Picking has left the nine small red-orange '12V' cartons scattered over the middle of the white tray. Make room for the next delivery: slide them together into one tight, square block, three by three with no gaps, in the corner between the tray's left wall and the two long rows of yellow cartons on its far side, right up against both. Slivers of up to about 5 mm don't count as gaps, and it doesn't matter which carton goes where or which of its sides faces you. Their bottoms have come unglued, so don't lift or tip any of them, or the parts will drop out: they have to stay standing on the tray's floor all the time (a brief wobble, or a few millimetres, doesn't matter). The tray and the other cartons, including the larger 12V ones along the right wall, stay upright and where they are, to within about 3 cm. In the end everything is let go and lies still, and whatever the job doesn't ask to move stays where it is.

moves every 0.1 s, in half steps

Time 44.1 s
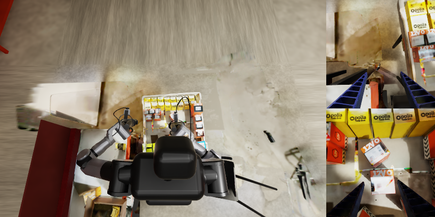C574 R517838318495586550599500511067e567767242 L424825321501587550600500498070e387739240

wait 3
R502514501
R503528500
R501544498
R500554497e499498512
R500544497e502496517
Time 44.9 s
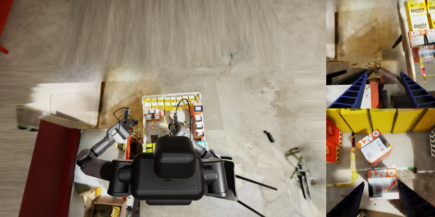C574 R518847318495586550599500511067e566767242 L424825321501587550600500498070e387739240

R502528501
R500512503500500500470
R500500500500500500470
R498496503500500500481
R498496503500500503489e507496510
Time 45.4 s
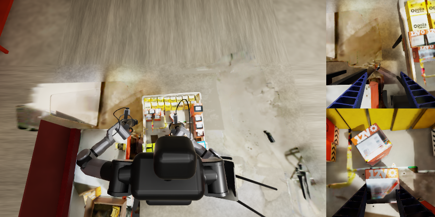C574 R518849318495587549599499511049e567767244 L424825321501587550600500498070e387739240

R498496503500500503490e507496510
R496496505502500501490
R495496504
hold
hold
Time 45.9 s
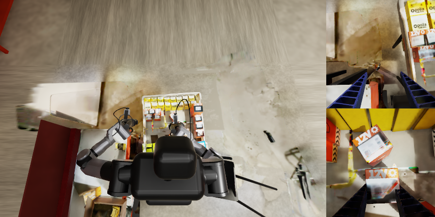C574 R518849318495587550599500511048e567767244 L424825321501587550600500498070e387739240

hold
hold
R492500497500494500490
R486498492500486500490
R471498482500474500490
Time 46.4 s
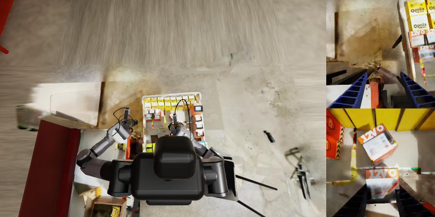C574 R516849317492587549599500515048e568767245 L424825321501587550600500498070e387739240

R461500475500464500490
R446500466500452500490
R438500463501444498490
R432500460500442500490
R435500460500440500490
